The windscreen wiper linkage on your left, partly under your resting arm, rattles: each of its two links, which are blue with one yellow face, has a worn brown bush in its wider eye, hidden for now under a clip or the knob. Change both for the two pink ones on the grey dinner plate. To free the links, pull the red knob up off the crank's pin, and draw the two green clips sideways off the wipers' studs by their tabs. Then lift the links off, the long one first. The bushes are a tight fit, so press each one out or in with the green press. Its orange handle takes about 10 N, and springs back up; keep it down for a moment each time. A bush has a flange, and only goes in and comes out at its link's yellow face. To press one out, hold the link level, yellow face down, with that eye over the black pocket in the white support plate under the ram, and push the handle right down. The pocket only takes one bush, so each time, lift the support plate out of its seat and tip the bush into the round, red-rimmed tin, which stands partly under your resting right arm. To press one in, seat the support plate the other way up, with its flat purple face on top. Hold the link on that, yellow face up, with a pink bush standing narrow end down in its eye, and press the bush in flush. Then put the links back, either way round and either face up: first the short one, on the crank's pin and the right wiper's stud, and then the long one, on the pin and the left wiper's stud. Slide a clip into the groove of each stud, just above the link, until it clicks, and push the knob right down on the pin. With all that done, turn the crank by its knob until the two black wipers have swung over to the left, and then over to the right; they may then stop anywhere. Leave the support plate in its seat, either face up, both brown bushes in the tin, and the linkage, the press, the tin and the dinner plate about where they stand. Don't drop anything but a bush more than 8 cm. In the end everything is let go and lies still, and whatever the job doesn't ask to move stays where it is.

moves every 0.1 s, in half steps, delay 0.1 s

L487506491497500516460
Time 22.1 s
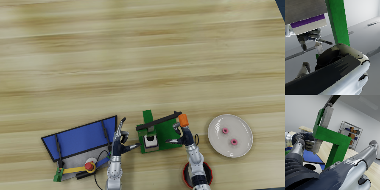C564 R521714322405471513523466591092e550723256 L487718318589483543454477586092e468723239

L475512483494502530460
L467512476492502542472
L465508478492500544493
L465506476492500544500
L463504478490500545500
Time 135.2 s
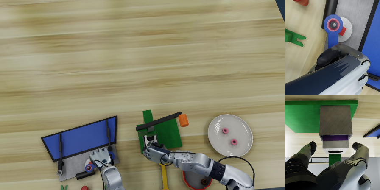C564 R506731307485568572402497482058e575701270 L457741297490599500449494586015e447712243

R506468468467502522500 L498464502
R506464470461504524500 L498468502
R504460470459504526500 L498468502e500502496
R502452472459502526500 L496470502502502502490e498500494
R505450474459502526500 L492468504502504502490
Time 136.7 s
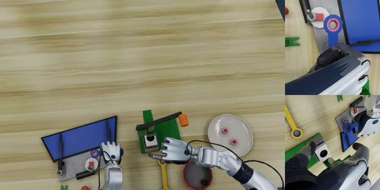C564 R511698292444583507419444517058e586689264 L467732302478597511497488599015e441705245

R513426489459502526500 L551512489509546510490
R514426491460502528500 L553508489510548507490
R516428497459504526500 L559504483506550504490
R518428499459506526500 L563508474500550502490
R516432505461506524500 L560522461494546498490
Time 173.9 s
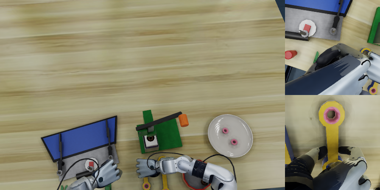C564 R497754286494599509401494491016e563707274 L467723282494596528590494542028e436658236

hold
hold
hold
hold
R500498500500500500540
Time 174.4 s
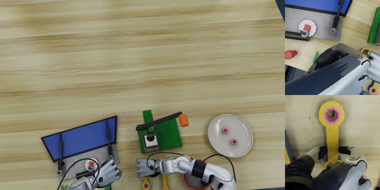C564 R497754286493599509401494491016e562707274 L467723282494596528590494542028e436658236

R500498500500500500540
R500498500500500500538
R504502498500500498515
R506504498500500496507
R506504498
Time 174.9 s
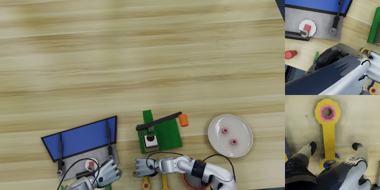C564 R496753287491599510401492491057e562708274 L467723282494596528590494542028e436658236

R506504498
R504504498
R504478498502500498500
R504452498506500498500
R503436514522498501500
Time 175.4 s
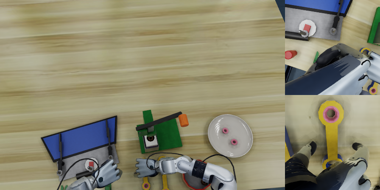C564 R498753286496599510400497491057e563707274 L467723282494596528590494542028e436658236

R492426535536496508500
R491444553547496509500
R491458561551498511500
R499450556553498511500
R511434549555498509500
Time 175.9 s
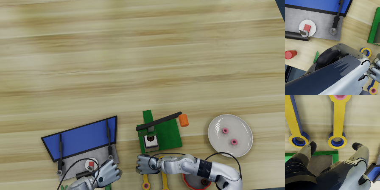C564 R500744293495594534401499488057e567703275 L467723282494596528590494542028e436658236

R521420545552496507500
R525416545552494507500
R514438539543494510500
R502460530531492512500
R493476524523494513500
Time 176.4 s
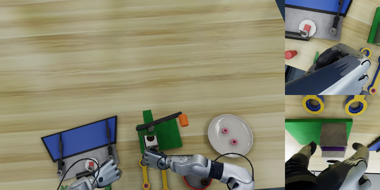C564 R506733301493578563401503486057e574698273 L467723282494596528590494542028e436658236

R497484524519496511500
R499488524517498509500
R501488524517496509500
R501488522515496509500
R499490516510498507500
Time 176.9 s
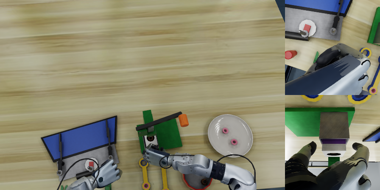C564 R506732305488570570402500483058e575698272 L467723282494596528590494542028e436658236

R497490510506500506500
R494490506504500504500
R494490504
R494490504
R494490504502498504500
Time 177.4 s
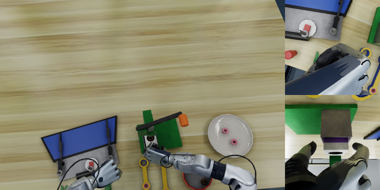C564 R507732306487568572401500483058e576698272 L467723282494596528590494542028e436658236

R494490502
R494492502
R496494504
R498494502
hold
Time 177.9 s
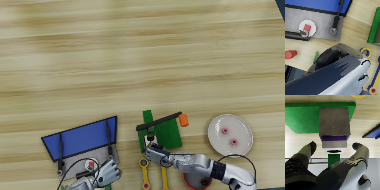C564 R506731306486567572402498482058e576698272 L467723282494596528590494542028e436658236

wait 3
R498504504
R498508508502500502500
R499508510
R501512510
R498516508
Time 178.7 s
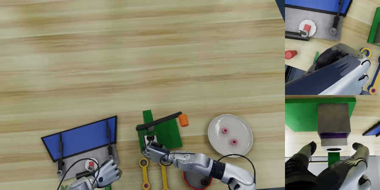C564 R506731308485566574402497482058e575699272 L467723282494596528590494542028e436658236

R500514506
R500516506
R500516508
R498514506e494494508
R498514506e495492510
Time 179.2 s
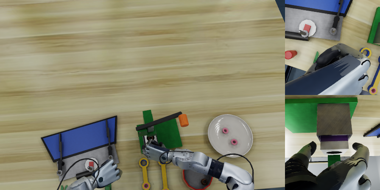C564 R505733310485566574402497482058e574699273 L467723282494596528590494542028e436658236

R498516508
R502516506
R500510502
R500504500
hold
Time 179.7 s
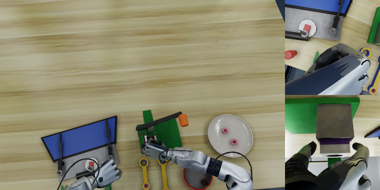C564 R505734311485566574402498482058e573699274 L467723282494596528590494542028e436658236

R500504498
R500504498
hold
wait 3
R500500500500500500460
R500500500500500500460
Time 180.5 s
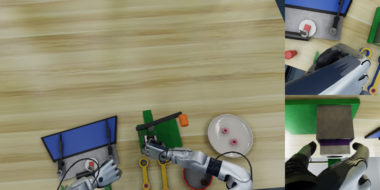C564 R505735311485566573402497482052e573699274 L467723282494596528590494542028e436658236

R502502500500500498460
R502502500500500498460
R502502500500500498460
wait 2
R502494500
R502488500
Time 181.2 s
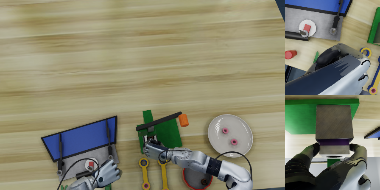C564 R505735311485566573402498482046e573698274 L467723282494596528590494542028e436658236

R500484500
R500480500
R498478500
R498476498
R499482486
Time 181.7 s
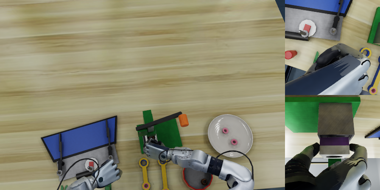C564 R506733311486567573402499482046e574697275 L467723282494596528590494542028e436658236

R503486474
R502490464
R502492462
R500492470
R501492474500502504490
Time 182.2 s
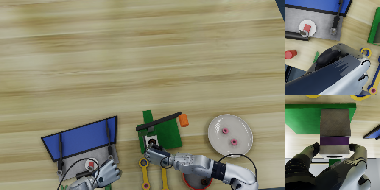C564 R507731305486567573402499482046e576697272 L467723282494596528590494542028e436658236

R499492478498504504490
R499492478498504506490
R499492480498504506490
R501492482498504504490
R499492482496504504490
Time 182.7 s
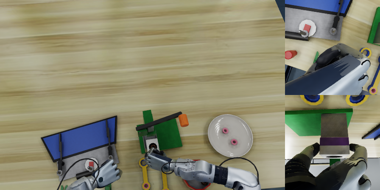C564 R507730300487568572401497485046e578697270 L467723282494596528590494542028e436658236

R499492482496504504490
R499494488498504504490
R500494494
R498496498
hold
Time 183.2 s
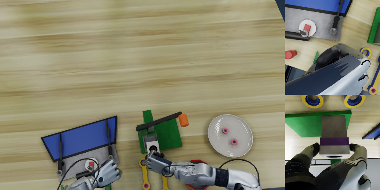C564 R507730298489569572401497487046e578698270 L467723282494596528590494542028e436658236

hold
R498498498
R498498498
Re500492504
Re500492504
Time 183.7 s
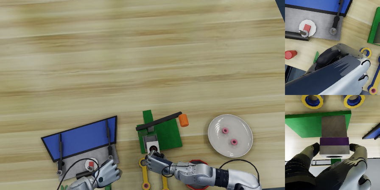C564 R507729298488569572401496488046e579698269 L467723282494596528590494542028e436658236

R512490491488510505490
R525480483476524509490
R536470492471534512490
R536466504471536516490
R533472516473536516490
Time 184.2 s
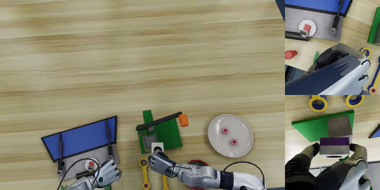C564 R512726297494576565400490502046e582695267 L467723282494596528590494542028e436658236

R529478520473538518490
R525486519471536520490
R529496518471536518490
R531504510469534518490
R532508504467532518490
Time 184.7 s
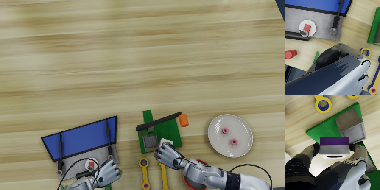C564 R518723300498589546408480533046e585693263 L467723282494596528590494542028e436658236

R540510498465530518490
R540508492465526520490
R543508484463524520490
R543506478463524522490
R545504473461524520490e522468455
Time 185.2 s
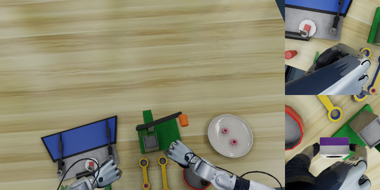C564 R527726298493597523418481555046e589689257 L467723282494596528590494542028e436658236

R544504470463522522490e520462455
R542498468465522522490
R546496469465524520490
R544496464465524522490
R542498460463526522490
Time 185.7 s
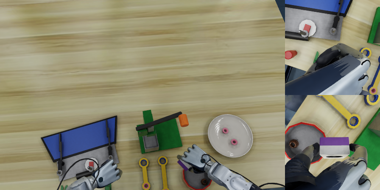C564 R538727289479598495434490574046e592677248 L467723282494596528590494542028e436658236

R542498456465528520490
R534498458469528520490
R526500468477522515490
R519504481481524521490
R517508489481528525490
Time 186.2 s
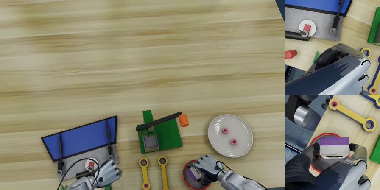C564 R544726281466592482446497584046e591665245 L467723282494596528590494542028e436658236

R518510493482532531490
R516510501484534533490
R514508503484534535490
R514508505484534535490
R514508505486534535490
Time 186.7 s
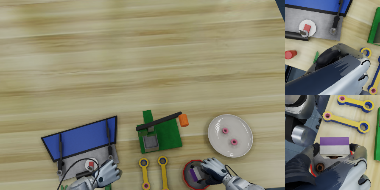C564 R546727281442579482466496594046e592667244 L467723282494596528590494542028e436658236

R512510505486534535490
R514510503486532535490
R514510503486532535490
R516510501492530536490
R514510501496530538490
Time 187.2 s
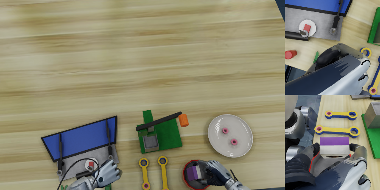C564 R547728282419559493489498599046e593674243 L467723282494596528590494542028e436658236

R516510499500530538490
R516510497502530536490
R516510495502528536490
R514510495502526536490
R514512493502526538490
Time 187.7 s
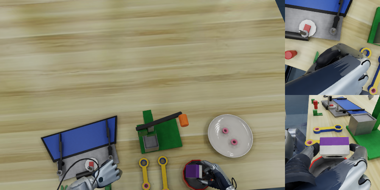C564 R548729283405529515514495599046e593687239 L467723282494596528590494542028e436658236

R514512493500526538490
R514512493500526538490
R516512493500526536490
R512510493499518524490
R510508491499508510490
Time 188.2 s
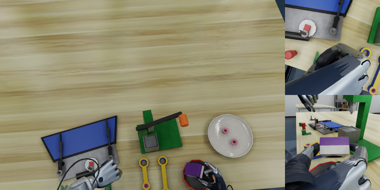C564 R550731283406501533533498594046e590698235 L467723282494596528590494542028e436658236

R506506492
R504508492
R502508492
R502508492
R500506492
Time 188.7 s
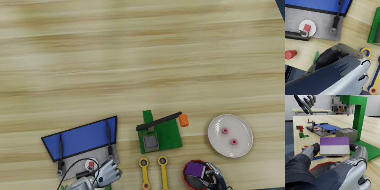C564 R550731283406501534534498594046e589699234 L467723282494596528590494542028e436658236

R500504494
hold
hold
hold
hold
R484486507490490507490 L521496519505510490532
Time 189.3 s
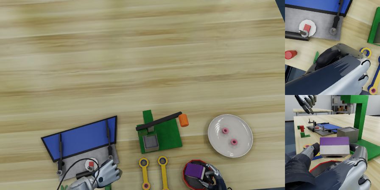C564 R550731282406501534534500594046e589699235 L467723282494596528590494542028e436659236

R469472512483478515490 L544494536509522479532
R455468517475472521490 L552474537511530475517
R451474515471472524490 L541458526511532477500
R453482515469472524490 L535442512511532477500
R453486515471472524490 L536436504511532473500
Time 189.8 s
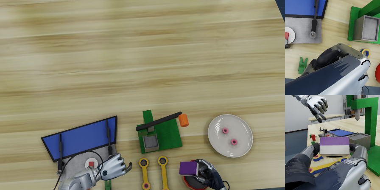C564 R543726285402494518517515597046e591695240 L476719288514593534594477525058e433666239

R455490515471472522490 L538436500509534475500
R457492512471472522490 L542438498509534473500
R457492512469472522490 L548446497509534473500
R459490512469472524490 L550454495509534475500
R457488512471472524490 L554462495509536475500
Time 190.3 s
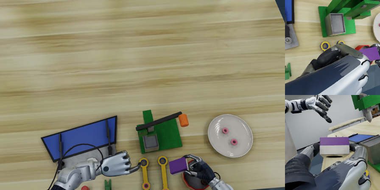C564 R533724289402479499491539592046e591694246 L487706288543584532590456496058e433672244

R459488512471472524490 L554468495507536478500
R459488512471470524490 L554488499505536480500
R461486512471470524490 L554504501503536480500
R465488514471470524490 L532510502501522488500
R467488514471470522490 L510506501502508496500
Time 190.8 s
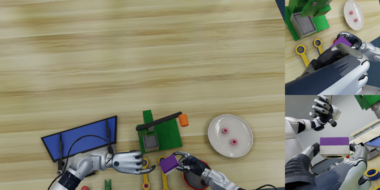C564 R525722291409461486465553577046e588696253 L499704288564574521577442472058e435682253

R467486514471472522490
R467484514471472522490 L500494502
R467482514471472524490 L500494502
R469480514471470524490 L500494502
R480484509481480515490 L500494502
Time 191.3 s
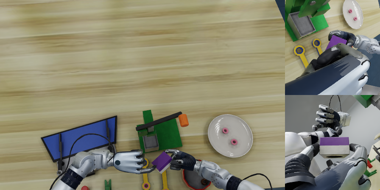C564 R518720293419445479444560558046e585699259 L498704288563575521577443472058e435683254

R482484509483482513490 L500494502
R482482509485484515490 L500494502
R479478511485482517490 L500496502
R486482509491488511490
R488482509491488511490e488514505
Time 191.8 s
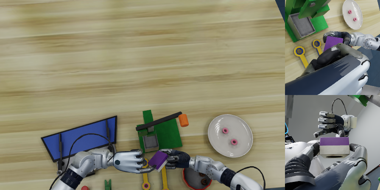C564 R515719295427435478433561542046e581700264 L498704288563574522577443472058e435683254

R486480509491488511490e486516505
R485476511491486515490
R485474513491486513490
R489478511495490510490
R492480508498494508490
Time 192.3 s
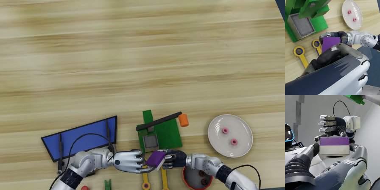C564 R512718296433429479426561529046e578703266 L498704288563574522577443472058e435683254

R496482506500498506490
R496482504502498506490
R496480506502498506490
R496482504504498506490
R496484504e498506498
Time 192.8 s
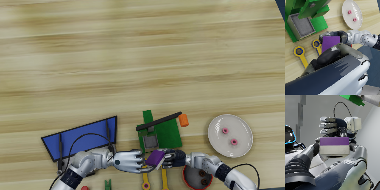C564 R512717296434428478425560528046e578703266 L498704288563574522577443472058e435683254

R498490502
R498496500
hold
hold
hold
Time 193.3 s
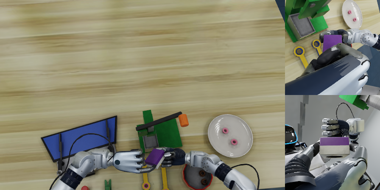C564 R511716296436427477424558529046e577704266 L498704288563574522577443472058e435683254

L504506500
L506510500
L506512500
L506518500500498500500
L508520500
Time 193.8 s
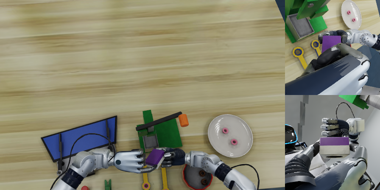C564 R511716296436427477424558529046e577704266 L499704288564574522576442472058e435684255

L508518500500498498500
L508518500
L510518499
L510516499
L508518500
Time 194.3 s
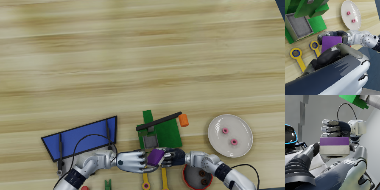C564 R511716296436427477424558529046e577704266 L501707289565572523575441472058e436686255

L508518502
L508518502
L508518502
L508518502
L508516502
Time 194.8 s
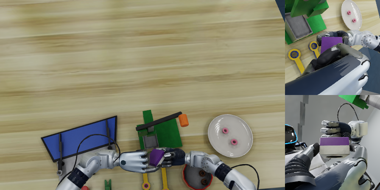C564 R511716296436427477424558529046e577704266 L503709289565572523575441472058e437688256

L504512502
L502508500
L500506498
L502506498
L502506498
L502506498
L500504498
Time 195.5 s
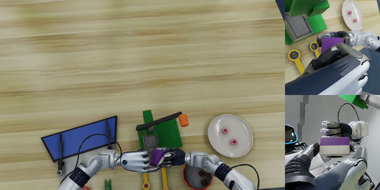C564 R511716296436427477424558529046e577704266 L504711290565573523576441473058e438689257

hold
hold
hold
L500500498498500500460
L500500500498500500460
L502498500500500498460
